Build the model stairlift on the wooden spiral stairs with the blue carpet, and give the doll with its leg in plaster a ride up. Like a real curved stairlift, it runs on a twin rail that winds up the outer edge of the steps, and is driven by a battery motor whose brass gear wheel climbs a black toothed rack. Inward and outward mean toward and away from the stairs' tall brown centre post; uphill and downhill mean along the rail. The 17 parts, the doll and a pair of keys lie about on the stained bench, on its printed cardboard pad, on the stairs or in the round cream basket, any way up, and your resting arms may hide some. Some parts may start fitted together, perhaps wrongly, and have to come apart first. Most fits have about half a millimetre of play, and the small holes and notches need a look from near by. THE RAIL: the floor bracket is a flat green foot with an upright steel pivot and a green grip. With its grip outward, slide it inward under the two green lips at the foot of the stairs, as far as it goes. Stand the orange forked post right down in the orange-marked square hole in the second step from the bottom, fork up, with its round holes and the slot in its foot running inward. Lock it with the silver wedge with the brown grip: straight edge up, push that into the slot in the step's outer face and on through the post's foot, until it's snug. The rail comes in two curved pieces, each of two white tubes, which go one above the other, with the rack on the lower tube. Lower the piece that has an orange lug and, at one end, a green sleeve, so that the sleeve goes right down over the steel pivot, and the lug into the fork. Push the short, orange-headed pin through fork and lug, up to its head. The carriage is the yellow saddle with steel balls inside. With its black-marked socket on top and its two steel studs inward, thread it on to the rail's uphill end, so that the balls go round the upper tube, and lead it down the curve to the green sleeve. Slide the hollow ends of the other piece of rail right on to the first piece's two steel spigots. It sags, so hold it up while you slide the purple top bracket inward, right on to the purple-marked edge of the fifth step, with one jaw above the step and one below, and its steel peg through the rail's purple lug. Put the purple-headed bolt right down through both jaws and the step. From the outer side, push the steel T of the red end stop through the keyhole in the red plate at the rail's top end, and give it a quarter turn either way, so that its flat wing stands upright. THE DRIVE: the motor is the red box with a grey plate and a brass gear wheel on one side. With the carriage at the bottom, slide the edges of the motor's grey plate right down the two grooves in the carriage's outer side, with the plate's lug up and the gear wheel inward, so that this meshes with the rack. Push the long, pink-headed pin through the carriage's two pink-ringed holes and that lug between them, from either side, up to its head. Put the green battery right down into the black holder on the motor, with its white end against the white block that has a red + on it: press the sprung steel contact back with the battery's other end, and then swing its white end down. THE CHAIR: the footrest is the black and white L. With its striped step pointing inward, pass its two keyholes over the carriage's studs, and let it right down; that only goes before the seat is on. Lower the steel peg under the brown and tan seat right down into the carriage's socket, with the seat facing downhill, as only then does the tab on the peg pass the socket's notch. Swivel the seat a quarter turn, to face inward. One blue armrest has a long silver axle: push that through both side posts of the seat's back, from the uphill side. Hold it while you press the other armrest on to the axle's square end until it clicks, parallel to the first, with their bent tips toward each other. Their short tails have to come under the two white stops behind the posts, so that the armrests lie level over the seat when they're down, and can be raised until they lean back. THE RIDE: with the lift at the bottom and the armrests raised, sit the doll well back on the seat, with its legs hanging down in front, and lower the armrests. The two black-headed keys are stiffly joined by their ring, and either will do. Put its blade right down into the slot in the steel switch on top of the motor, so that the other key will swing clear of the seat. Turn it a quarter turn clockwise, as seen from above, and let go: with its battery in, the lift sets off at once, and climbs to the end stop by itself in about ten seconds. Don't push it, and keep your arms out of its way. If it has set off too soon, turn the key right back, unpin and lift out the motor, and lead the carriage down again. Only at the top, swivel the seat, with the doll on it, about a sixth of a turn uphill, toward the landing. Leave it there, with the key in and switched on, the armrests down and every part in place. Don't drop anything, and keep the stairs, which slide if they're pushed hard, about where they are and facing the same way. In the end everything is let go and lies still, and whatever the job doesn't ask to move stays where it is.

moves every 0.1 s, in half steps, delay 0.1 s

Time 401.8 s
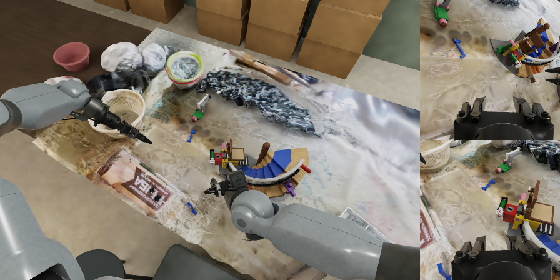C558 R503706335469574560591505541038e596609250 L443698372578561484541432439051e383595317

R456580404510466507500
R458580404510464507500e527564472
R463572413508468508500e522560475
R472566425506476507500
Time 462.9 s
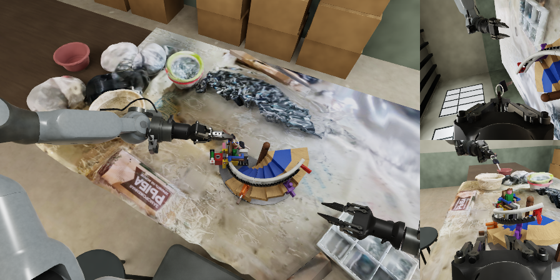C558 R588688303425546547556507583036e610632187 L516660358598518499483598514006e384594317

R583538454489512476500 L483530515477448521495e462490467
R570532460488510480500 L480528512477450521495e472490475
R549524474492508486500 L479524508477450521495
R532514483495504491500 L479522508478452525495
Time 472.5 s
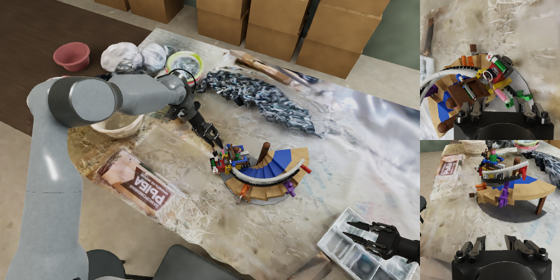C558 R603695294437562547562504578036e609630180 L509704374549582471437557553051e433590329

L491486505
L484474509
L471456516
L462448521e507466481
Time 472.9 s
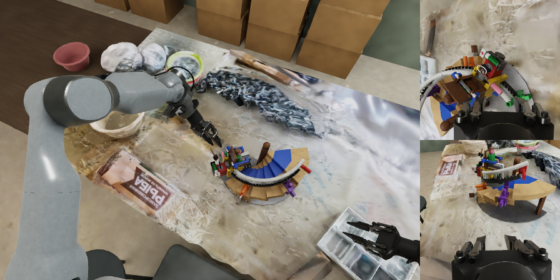C558 R603695294437562547562504578036e609630180 L507700374549582471437557553051e432587327

L462444527e515462479
L462448527
L469460521
L480470516e515482487
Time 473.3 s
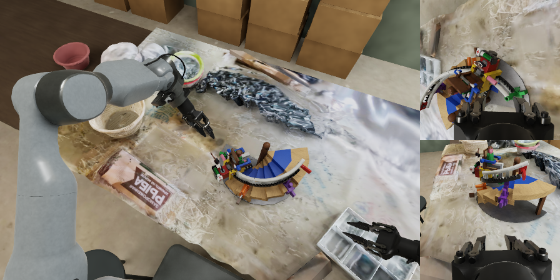C558 R603695294437562547562504578036e609630180 L501690378549582471437557553051e432583325

L490486507e523488492
L493496506
L497498503
hold
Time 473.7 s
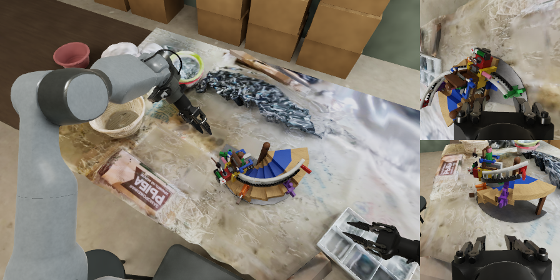C558 R603695294437562547562504578036e609630180 L499688379549582471437557553051e434581324

hold
hold
hold
hold
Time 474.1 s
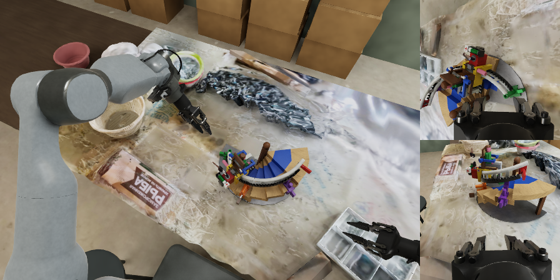C558 R603695294437562547562504578036e609630180 L499688379549582471437557553051e434581324

hold
hold
hold
hold
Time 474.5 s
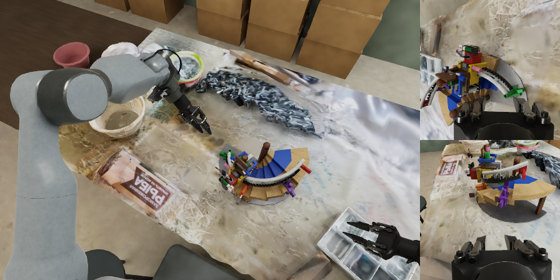C558 R603695294437562547562504578036e609630180 L498688379549582471437557553051e434581324

hold
hold
hold
hold
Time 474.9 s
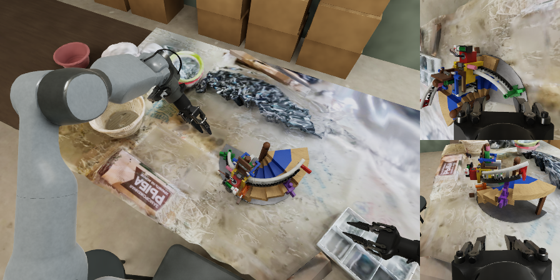C558 R603695294437562547562504578036e609630180 L498688379549582471437557553051e434581324

hold
hold
hold
hold
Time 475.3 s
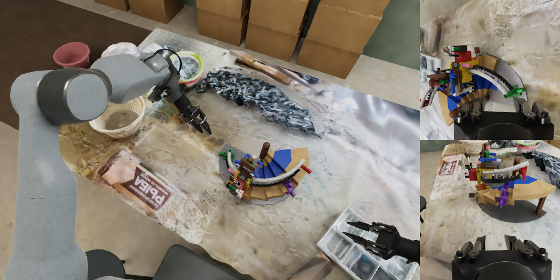C558 R603695294437562547562504578036e609630180 L499688379549582471437557553051e434581324

hold
hold
hold
hold
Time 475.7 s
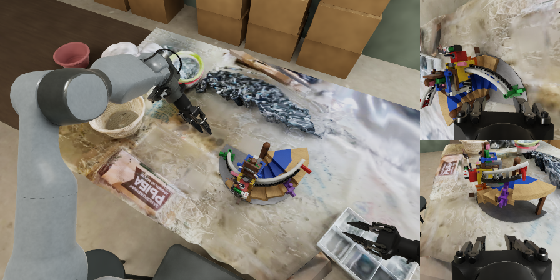C558 R603695294437562547562504578036e609630180 L499688379549582471437557553051e434581324

hold
hold
hold
hold
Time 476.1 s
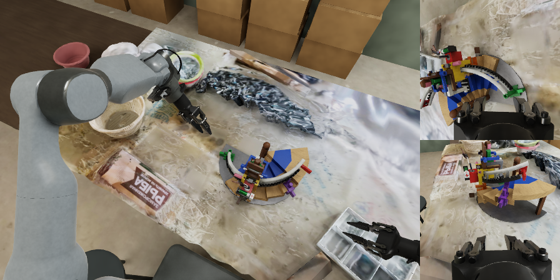C558 R603695294437562547562504578036e609630180 L499688379549582471437557553051e434581324

hold
hold
hold
hold
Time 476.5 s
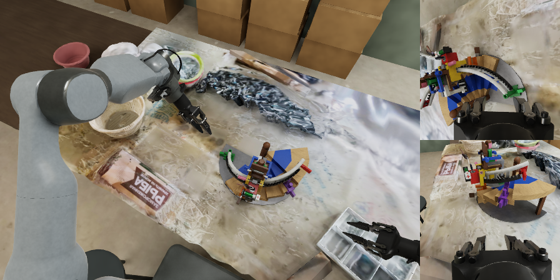C558 R603695294437562547562504578036e609630180 L499688379549582471437557553051e434581324

hold
hold
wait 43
R494490510501502502534
R487478520503504503534
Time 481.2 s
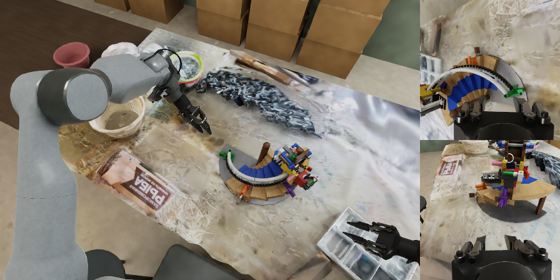C558 R603695294437561548563504578046e609630180 L499688379549582471437557553051e434581324

R471452546505508505524
R461434561506512507507
R452418572508512506500
R448416575508512506500
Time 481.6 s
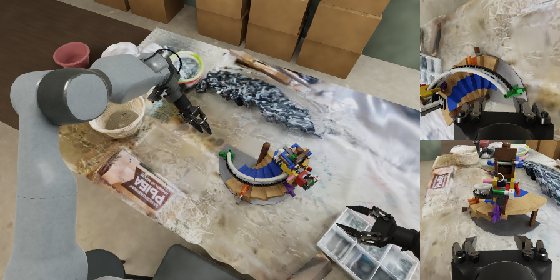C558 R598686304439558554568505573070e609630181 L499688379549582471437557553051e434581324

R443414578508512508500
R443416578508514506500
R437424578507514504500
R431428578507514504500
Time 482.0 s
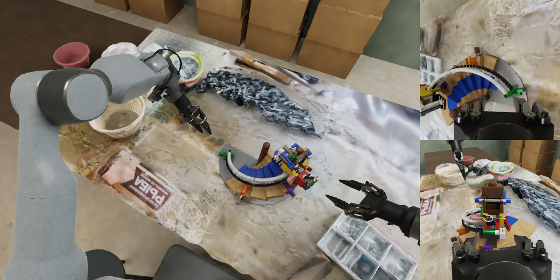C558 R589671319443552563576506564070e610629184 L499688379549582471437557553051e434581324

R431452565507510502500
R434470554506508500500
R450488537502506499500
R461494524500502500500
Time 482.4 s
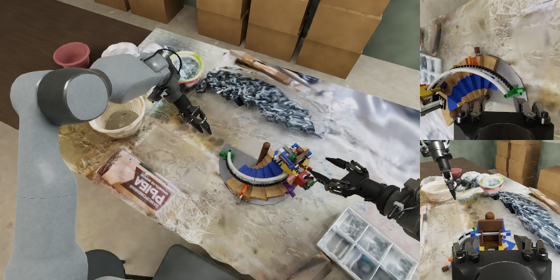C558 R576662333449549570582504557070e611629188 L499688379549582471437557553051e434581324

R482498511
R490498503
hold
hold
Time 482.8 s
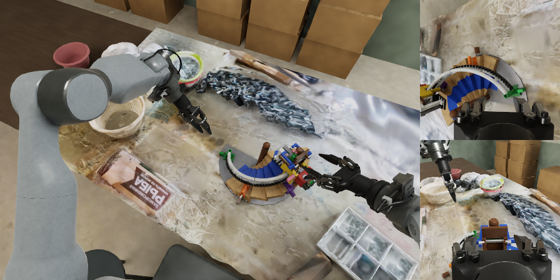C558 R573662334449549571582504557070e611629191 L499688379549582471437557553051e434581324

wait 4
R493508510
R486516523
R478522531
R474526534
R477524527
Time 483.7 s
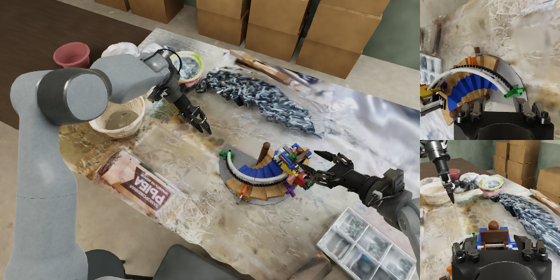C558 R570665340449549571583504556070e611629195 L499688379549582471437557553051e434581324

R481520520
R491512511
R497506503
hold
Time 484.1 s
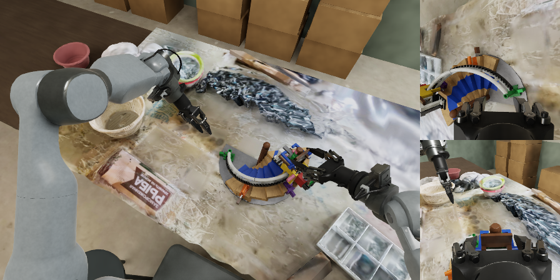C558 R568667342449549571582504557070e612630198 L499688379549582471437557553051e434581324

R502504501
hold
hold
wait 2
R500502500500500500460
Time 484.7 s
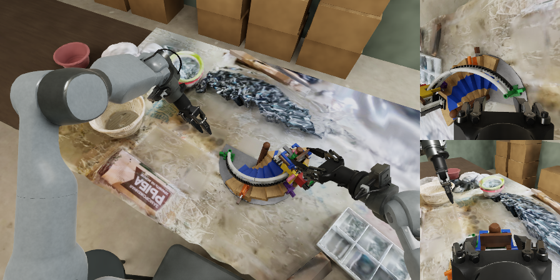C558 R568667342449549571582504557070e612630198 L499688379549582471437557553051e434581324

R500500500500500500460
R500500500500500500460
R500500500500500500460
R499500498500500500460
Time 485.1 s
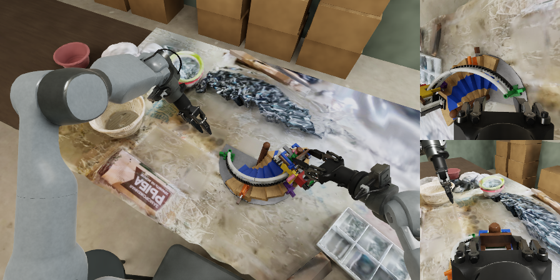C558 R568667342449549571582504557054e612630198 L499688379549582471437557553051e434581324

R500500500500500500460
hold
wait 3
R499500498500512500490
R498500499500522500490
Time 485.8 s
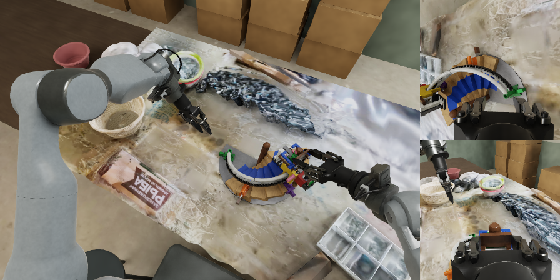C558 R568667343451549572584505554054e612630197 L499688379549582471437557553051e434581324

R495500495500534500490
R495500495500544500490
R492498494502548499490
R490498494502548499490
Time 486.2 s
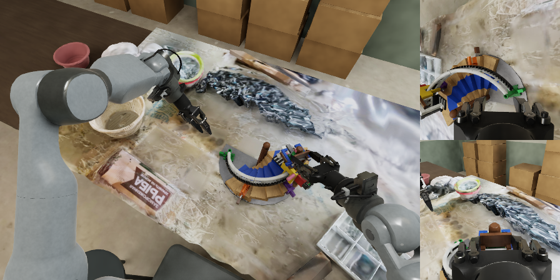C558 R567667343471549583595505530054e611630194 L499688379549582471437557553051e434581324

R488500495499548498490
R487500497499546498490e504492557
R485498500500546500490e502492580
R485498500499546498490
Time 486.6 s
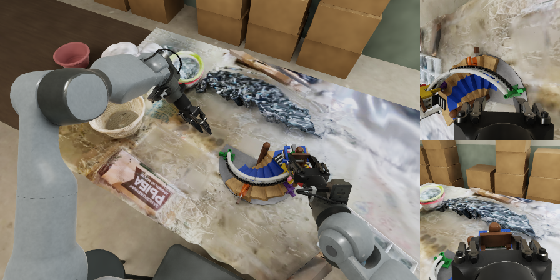C558 R567667343507548587599506489054e611631204 L499688379549582471437557553051e434581324

R483498505499544498490
R481498507499542498490
R483500507500530500490
R484500509500518500490
